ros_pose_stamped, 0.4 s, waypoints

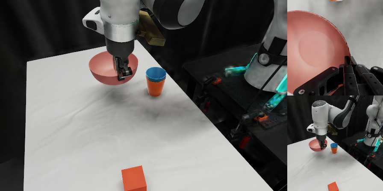R 548 -97 154, 1 -20 -98, -2 98 -20, 4. Camera 659 377 522, -27 -68 -68, -93 37 0
pose: {position: {x: 0.5485, y: -0.0969, z: 0.1540}, orientation: {x: -0.012, y: 0.995, z: -0.102, w: 0.002}}
gripper: {position: 0.0042}

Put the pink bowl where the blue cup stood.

pose: {position: {x: 0.5572, y: -0.1031, z: 0.0652}, orientation: {x: -0.020, y: 0.993, z: -0.112, w: -0.001}}
gripper: {position: 0.0005}
